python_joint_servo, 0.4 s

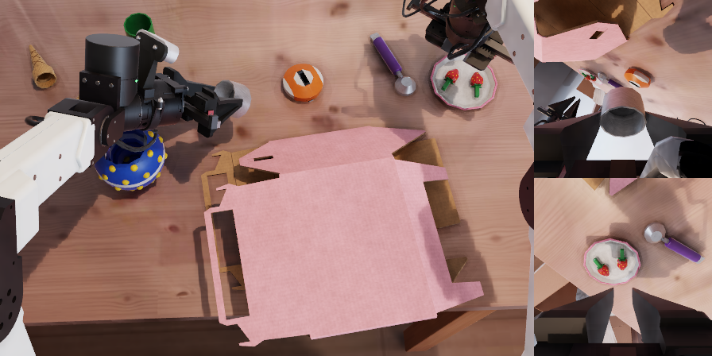R joints 7 135 127 -70 14 45, 504 -272 115, 23 -19 -95, 62 78 -1, 21. L joints -16 110 70 -1 41 1, 439 68 122, 36 -78 -51, 66 60 -45, 49. Camera -2 29 885, 39 -2 -92, -4 -100 0
right.servo_j([0.128, 2.354, 2.216, -1.226, 0.247, 0.780])
right.gripper.move(0.021)
left.servo_j([-0.275, 1.926, 1.219, -0.026, 0.714, 0.014])
left.gripper.move(0.049)

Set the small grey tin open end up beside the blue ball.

right.servo_j([0.128, 2.354, 2.224, -1.221, 0.276, 0.782])
right.gripper.move(0.020)
left.servo_j([-0.272, 2.035, 1.467, -0.478, 0.578, 0.385])
left.gripper.move(0.038)
